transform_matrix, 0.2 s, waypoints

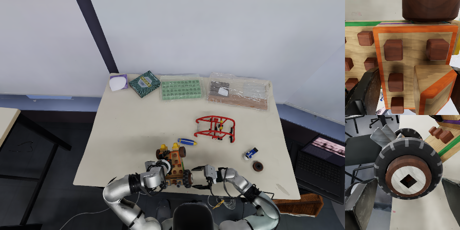R 218 -31 134, -4 94 -33, 99 -1 -15, 71. L 297 85 171, 60 -24 -77, 80 24 55, 63. Camera 71 60 1021, 48 2 -88, 4 -100 0
right matrix: 0.148 0.988 -0.042 0.218 0.336 -0.010 0.942 -0.031 0.930 -0.153 -0.334 0.134; gripper: 0.071
left matrix: -0.051 0.801 0.596 0.297 0.941 0.238 -0.240 0.085 -0.335 0.549 -0.766 0.171; gripper: 0.063

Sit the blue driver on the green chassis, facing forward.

right matrix: 0.203 0.976 0.081 0.226 0.318 -0.144 0.937 -0.059 0.926 -0.165 -0.340 0.162
left gripper: 0.050
